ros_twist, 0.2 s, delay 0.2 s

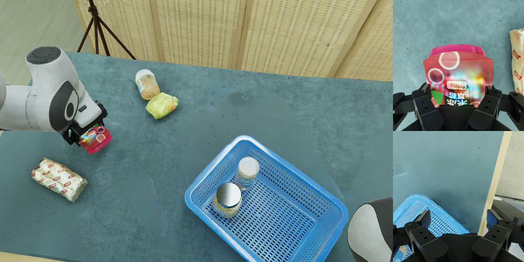R 275 -386 188, 0 0 -100, -98 -20 0, 85. L 516 341 65, 0 0 -100, -84 55 0, 68. Camera 100 -41 857, 51 7 -86, 14 -99 0

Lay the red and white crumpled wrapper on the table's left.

right_twist: {linear: {x: 0.000, y: 0.000, z: 0.000}, angular: {x: 0.00, y: 0.00, z: 0.00}}
right_gripper: {position: 0.085}
left_twist: {linear: {x: -0.006, y: 0.064, z: -0.097}, angular: {x: 0.00, y: 0.00, z: 0.00}}
left_gripper: {position: 0.028}
